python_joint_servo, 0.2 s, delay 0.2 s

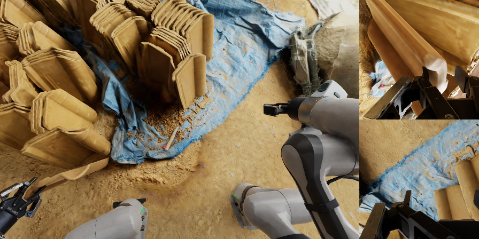R joints -2 -62 -7 -158 -4 126 -7, 352 -360 401, 48 -1 -88, -1 100 -1, 88. L joints 15 -85 71 -157 19 111 130, 189 562 305, 75 -35 -56, 66 26 71, 44. Camera 148 30 1015, 30 -4 -95, -13 -99 0
right.servo_j([-0.034, -1.084, -0.128, -2.763, -0.076, 2.191, -0.115])
right.gripper.move(0.088)
left.servo_j([0.264, -1.482, 1.240, -2.744, 0.327, 1.938, 2.275])
left.gripper.move(0.044)

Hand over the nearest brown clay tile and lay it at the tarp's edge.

left.servo_j([0.273, -1.476, 1.230, -2.731, 0.290, 1.928, 2.284])
